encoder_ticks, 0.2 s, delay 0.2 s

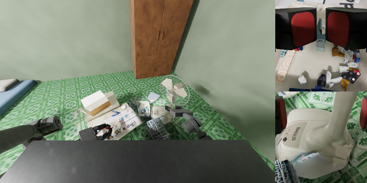R joints 102 -91 74 76 -16 -43 -155, 693 -421 154, 73 -2 -68, -1 -100 2, 106. L joints -126 -66 72 57 73 -70 10, 464 307 93, 56 -66 -50, -76 -65 1, 2. Torso joints 309. Base. Camera 134 -1 995, 71 1 -70, 0 -100 -1
3204,1014,2886,2911,1862,1558,279,106,609,1293,2871,2691,2880,1246,2163,2,309,0,0,2048

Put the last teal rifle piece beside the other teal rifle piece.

3204,1014,2886,2911,1862,1558,279,106,560,1309,2895,2770,2867,1231,2195,0,309,0,0,2048
